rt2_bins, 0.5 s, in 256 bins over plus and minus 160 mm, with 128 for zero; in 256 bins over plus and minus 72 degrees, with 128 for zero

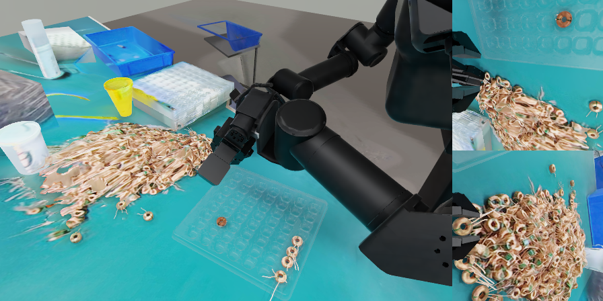R 427 46 19, 58 58 -58, 71 -71 -1, 24. L 344 189 137, 42 -38 -83, 89 1 45, 38. Camera 110 691 590, 33 -71 -63, -91 -42 0

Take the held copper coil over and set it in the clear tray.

0 127 124 139 132 130 128 238 130 124 131 124 128 130 163
